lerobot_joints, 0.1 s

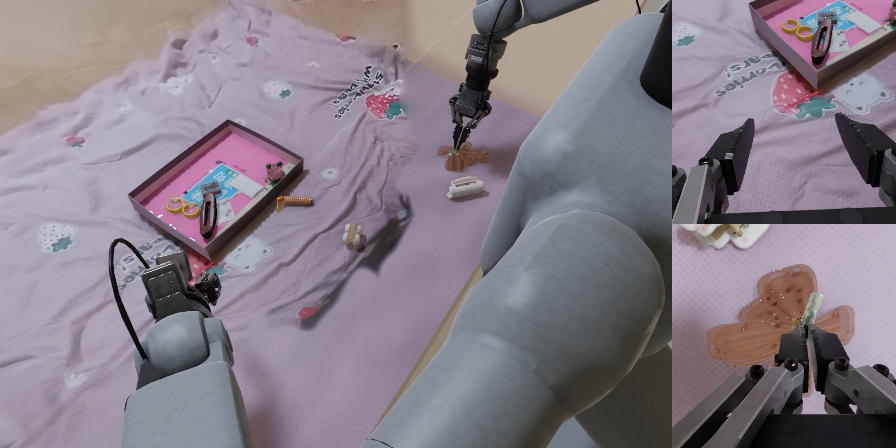R joints 44 12 -113 92 21 12 -55, 322 -388 29, -6 33 -94, 99 17 0, 7. L joints -45 -5 110 -114 -77 8 -1, 479 281 139, 64 -37 -67, -50 -86 0, 60. Camera 18 476 858, 37 -49 -79, -79 -61 0
{"right_j1.pos": 44.0, "right_j2.pos": 11.7, "right_j3.pos": -112.9, "right_j4.pos": 91.6, "right_j5.pos": 20.7, "right_j6.pos": 11.5, "right_j7.pos": -54.5, "right_grip.pos": 7, "left_j1.pos": -45.3, "left_j2.pos": -5.2, "left_j3.pos": 110.4, "left_j4.pos": -114.3, "left_j5.pos": -77.0, "left_j6.pos": 8.4, "left_j7.pos": -1.2, "left_grip.pos": 59}

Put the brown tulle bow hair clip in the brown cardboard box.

{"right_j1.pos": 44.1, "right_j2.pos": 11.5, "right_j3.pos": -112.9, "right_j4.pos": 91.8, "right_j5.pos": 20.6, "right_j6.pos": 11.4, "right_j7.pos": -54.4, "right_grip.pos": 0, "left_j1.pos": -45.3, "left_j2.pos": -5.2, "left_j3.pos": 110.4, "left_j4.pos": -114.3, "left_j5.pos": -77.0, "left_j6.pos": 8.4, "left_j7.pos": -1.2, "left_grip.pos": 60}
